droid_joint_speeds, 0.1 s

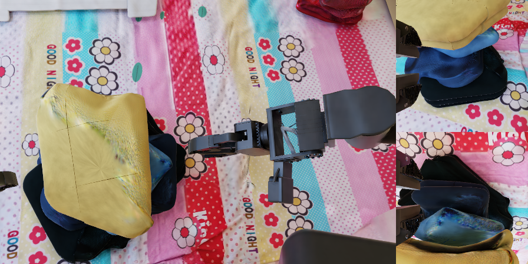R joints 67 -141 -51 -120 12 -7 16, 364 55 186, 8 66 -75, -5 75 66, 24. L joints -55 104 -66 -93 -56 -69 13, 296 435 195, 26 -57 -78, -21 75 -63, 25. Camera 140 197 899, 34 -18 -92, -7 -98 17

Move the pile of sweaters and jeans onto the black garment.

[-0.20, 0.18, 0.00, -0.09, -0.06, -0.13, 0.07, 0.70, -0.05, 0.05, 0.18, 0.14, -0.06, -0.25, 0.07, 0.70]
